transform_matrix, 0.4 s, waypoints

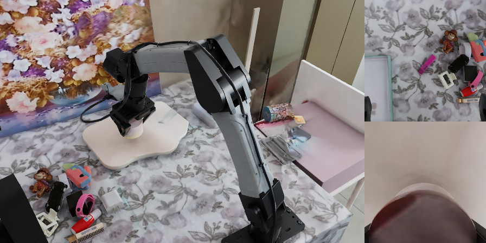R 431 -88 81, 21 9 -97, 33 -94 -1, 67. L 283 272 310, 47 0 -88, -1 -100 -1, 98. Camera -283 143 706, 67 -38 -64, -49 -87 0
right matrix: 0.919 0.335 0.209 0.431 0.323 -0.942 0.090 -0.088 0.227 -0.015 -0.974 0.081; gripper: 0.067
left matrix: 0.881 -0.013 0.473 0.283 -0.017 -1.000 0.004 0.272 0.473 -0.011 -0.881 0.310; gripper: 0.098

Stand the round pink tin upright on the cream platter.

right matrix: 0.915 0.336 0.223 0.449 0.326 -0.942 0.082 -0.067 0.237 -0.003 -0.971 0.064; gripper: 0.026
